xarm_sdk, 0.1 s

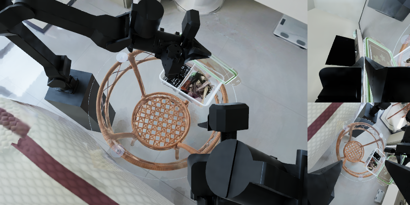R -21 -96 312, 16 51 -84, 77 47 43, 85. L 219 -5 244, 39 -89 -22, -34 8 -94, 1. Camera -114 -41 721, 29 17 -94, 51 -86 0
right.set_servo_cartesian([-21.4, -96.2, 312.5, 152.8, -18.2, 130.9])
right.set_gripper_position(840)
left.set_servo_cartesian([218.8, -4.7, 244.1, -103.0, -15.5, -152.8])
left.set_gripper_position(7)

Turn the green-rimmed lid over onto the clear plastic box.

right.set_servo_cartesian([-21.4, -96.2, 312.4, 152.8, -18.1, 130.9])
right.set_gripper_position(850)
left.set_servo_cartesian([236.4, 2.4, 237.2, -98.1, -13.9, -151.6])
left.set_gripper_position(0)
